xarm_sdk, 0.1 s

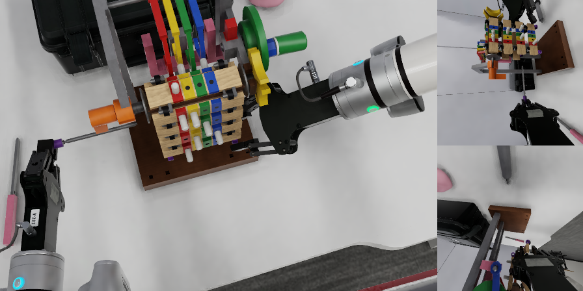R 358 -29 133, 12 82 -56, -98 0 -20, 30. L 392 205 146, 96 -20 -17, -18 0 -98, 9. Camera 110 69 822, 32 -9 -94, -27 -96 0
right.set_servo_cartesian([357.8, -29.0, 133.2, -160.2, 53.3, -74.2])
right.set_gripper_position(413)
left.set_servo_cartesian([391.9, 205.4, 146.1, -99.9, -2.2, -101.4])
left.set_gripper_position(130)

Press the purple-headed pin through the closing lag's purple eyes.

right.set_servo_cartesian([358.8, -26.6, 132.3, -159.9, 53.2, -73.9])
right.set_gripper_position(403)
left.set_servo_cartesian([391.9, 205.4, 146.1, -99.9, -2.1, -101.4])
left.set_gripper_position(0)
